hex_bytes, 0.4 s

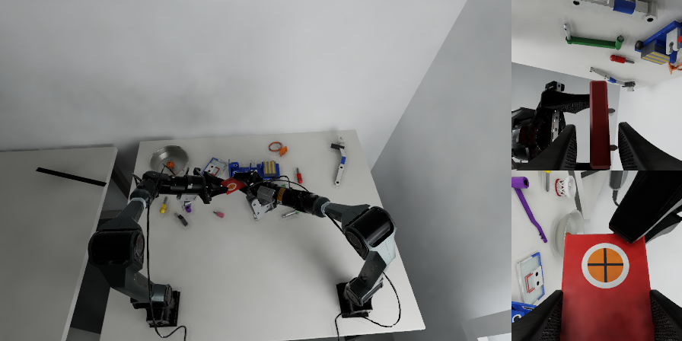R -53 820 518, -87 22 44, -21 -98 8, 62. L -116 812 499, 83 50 25, -37 17 91, 33. Camera 1029, 0 82 57, 100 1 0

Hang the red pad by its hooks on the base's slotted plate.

80E7FF7FF7FB814802C767FD7FE833800800800A98
